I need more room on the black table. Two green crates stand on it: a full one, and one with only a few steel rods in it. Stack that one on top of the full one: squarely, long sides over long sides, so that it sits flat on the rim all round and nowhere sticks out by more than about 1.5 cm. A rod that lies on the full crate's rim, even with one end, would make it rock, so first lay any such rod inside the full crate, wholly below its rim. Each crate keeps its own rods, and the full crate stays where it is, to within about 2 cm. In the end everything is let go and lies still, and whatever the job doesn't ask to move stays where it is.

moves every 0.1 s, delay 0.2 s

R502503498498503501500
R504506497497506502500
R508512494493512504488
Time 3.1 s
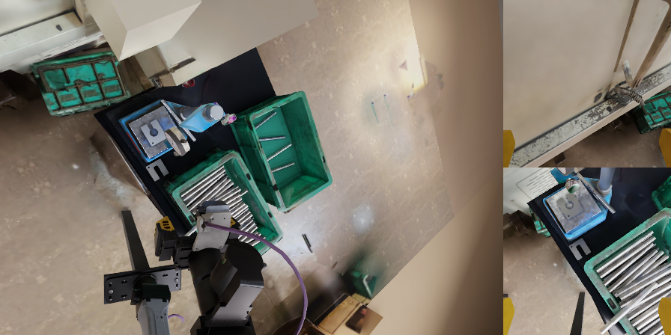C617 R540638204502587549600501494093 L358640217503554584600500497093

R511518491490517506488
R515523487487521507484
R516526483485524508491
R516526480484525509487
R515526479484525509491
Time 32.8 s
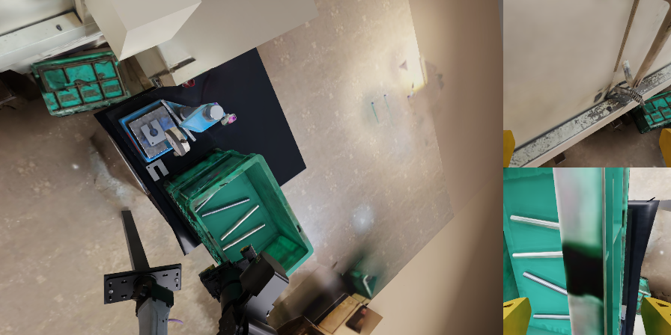C617 R560651171534594503417532454070 L358640217503554584600500497093

R487472494508490492500
R485475493506488491500
R482480492504486491500
R481482490503485490500
R484488490501486492500
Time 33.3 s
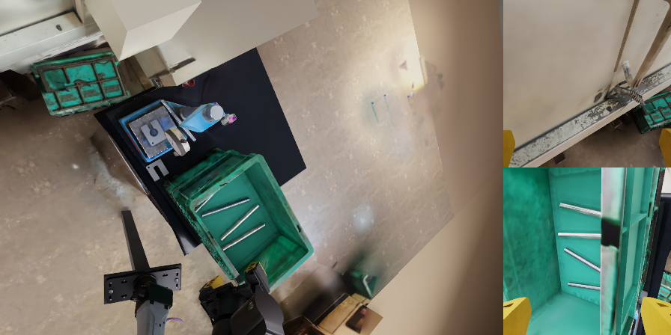C617 R558637170550584520428554456070 L358640217503554584600500497093

R486492492499487494500
R491500495496490497500
R492506498495491500500
R494510498494492502500
R493510498494493503500
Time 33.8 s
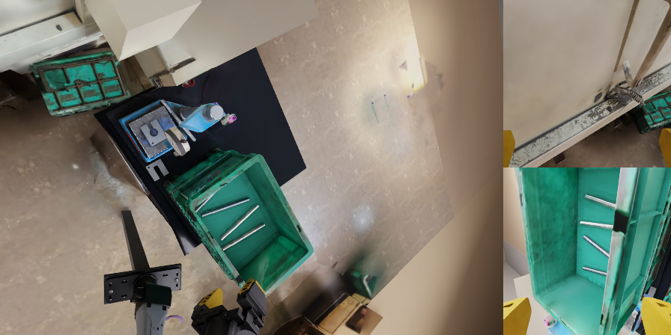C617 R554629168559575530439566455070 L358640217503554584600500497093

R493510498494492503500
R493511499494493503500
R493510499494493503500
R493510499494493503500
R493510498495493503500
R492510498495493503500
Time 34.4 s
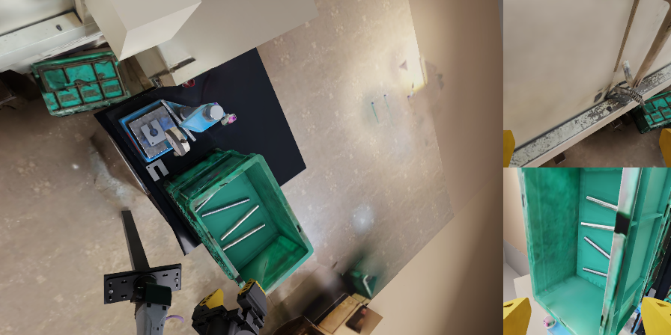C617 R554629168559575530440566455070 L358640217503554584600500497093

R492511498495493503500
R492511499494493503500
R492511499494493504500
R493511499494493504500
R493511498495493504500
R492511498495493504500
R492511498495493504500
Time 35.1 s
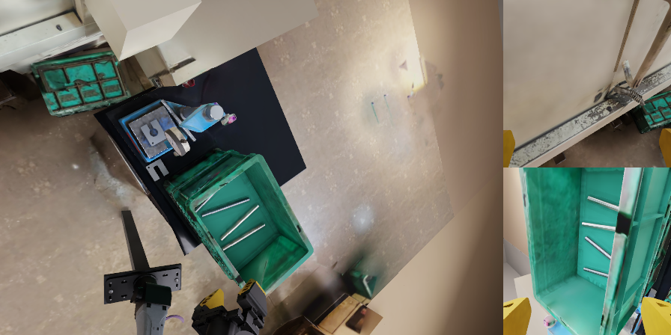C617 R554629168560574530440566454070 L358640217503554584600500497093

R492512499494493504500
R492512499495493504500
R492512499495493504500
R492512499495493504500
R492512499494493504500
R492512499494493504500
R492512499495493504500
R492512499495494504500
R492512499495494504500
R492512499495494504500
R493512499495494504500
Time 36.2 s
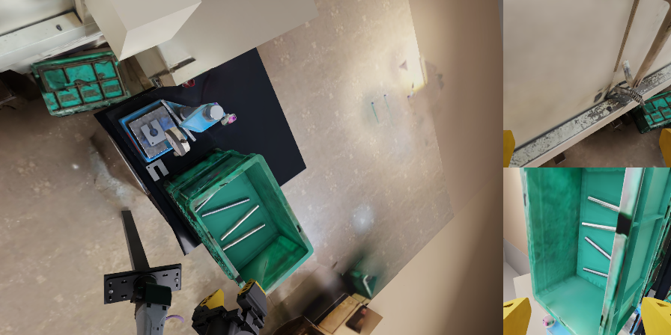C617 R554629168560574530441566454070 L358640217503554584600500497093

R493512499495494504500
R493512499495494504500
R492512499495494504500
R492512499495494504500
R492512499495494504500
R493512499495495504500
R493512499495495504500
R493512499495495504500
R493512498495495504500
R493512498495495504500
R493512499495495504500
R493511499496495504500
R493511499496495504500
R493511499496495504500
R493511499496495504500
R493511499496495505500
R494509499497496504500
R494508499497496503500
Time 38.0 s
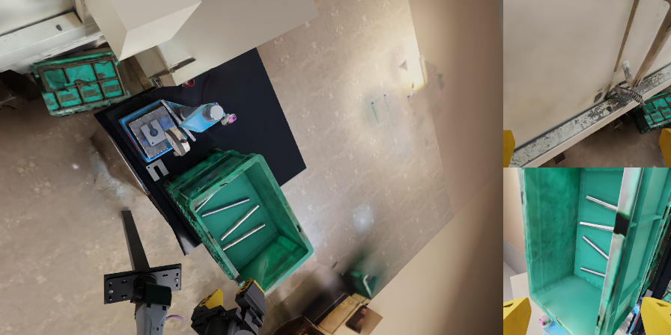C617 R554629168559575530442565452070 L358640217503554584600500497093

R495507498497497503500
R495507498497497503500
R496507499497497503500
R496507499497498503500
R496507499497498503500
R496507498497498503500
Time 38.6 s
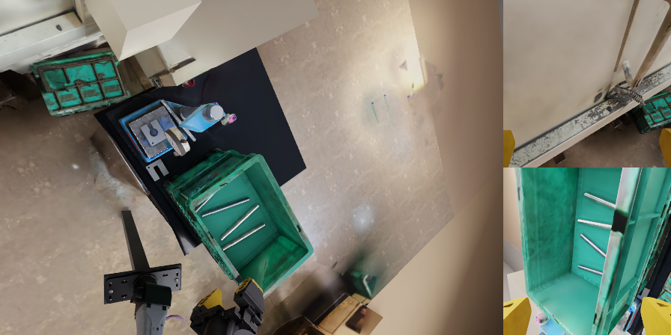C617 R554630168558576531442565450070 L358640217503554584600500497093

R496507498497498503500
R496507498497498503500
R496507498497498503500
R496507498497498503500
R496506498497498503500
R497505499498499502500
R498503499
R499502500
hold
